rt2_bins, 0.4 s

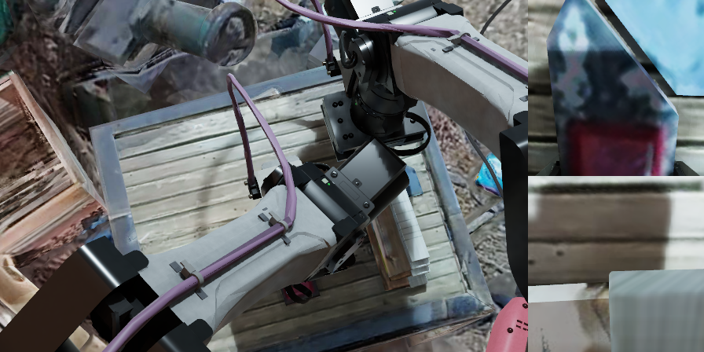R 355 -125 23, 1 2 -100, 16 -99 -2, 46. L 229 -24 17, 12 7 -99, 19 -98 -4, 41. Camera 59 23 799, 32 -3 -95, -10 -100 0

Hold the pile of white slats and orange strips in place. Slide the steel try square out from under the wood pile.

0 128 128 128 128 128 128 141 123 161 129 128 128 128 255
